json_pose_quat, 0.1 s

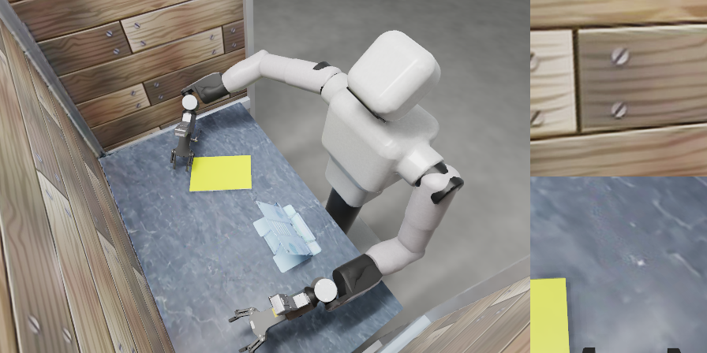R 484 -449 51, 55 58 -61, 79 -59 15, 43. L 570 218 136, 95 -14 -27, -14 -99 2, 70. Camera 570 357 1075, -29 -48 -83, -86 51 0
{"right": {"position": [0.484, -0.449, 0.051], "rotation": [0.137, -0.787, -0.429, -0.422], "gripper": 0.043}, "left": {"position": [0.570, 0.218, 0.136], "rotation": [0.050, 0.795, -0.050, 0.602], "gripper": 0.070}}

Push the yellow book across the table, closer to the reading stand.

{"right": {"position": [0.483, -0.459, 0.043], "rotation": [0.125, -0.791, -0.431, -0.416], "gripper": 0.044}}
